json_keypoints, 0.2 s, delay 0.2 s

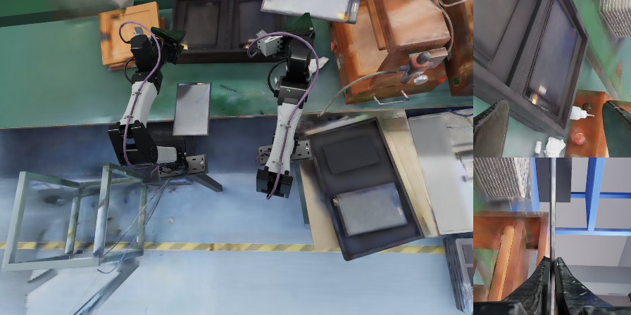R 295 -303 573, 100 -7 -6, 6 -5 100, 3. L 414 111 428, 88 -32 -35, 19 -44 88, 64. Camera -266 -146 1281, 24 11 -96, -10 -98 -14
{"right": {"points": [175.1, -294.7, 580.4, 293.9, -302.1, 561.1, 295.3, -303.2, 584.3]}, "left": {"points": [307.8, 149.0, 470.0, 421.6, 92.7, 465.2, 406.0, 129.6, 391.8]}}

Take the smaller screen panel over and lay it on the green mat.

{"right": {"points": [219.2, -279.0, 556.6, 338.7, -266.2, 550.0, 338.2, -266.2, 570.0]}, "left": {"points": [297.6, 139.1, 474.1, 408.9, 79.4, 487.8, 401.4, 106.0, 408.7]}}
